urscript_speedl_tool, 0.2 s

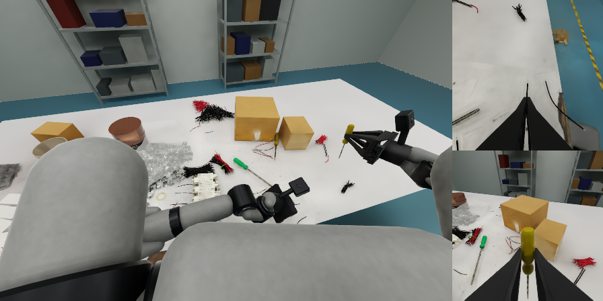R 393 330 379, -56 17 81, 82 1 57, 17. L 228 521 240, 77 60 21, 26 0 -97, 2. Base. Camera 573, 1 73 69, 100 -1 0

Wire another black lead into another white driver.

speedl(in_tool([0.000, 0.000, 0.000, 0.00, 0.00, 0.00]), a=5) # right
rq_move(255) # right
speedl(in_tool([0.007, 0.002, 0.001, -0.01, 0.01, 0.00]), a=5) # left
rq_move(255) # left
set_base([0.000, 0.000, 0.00])
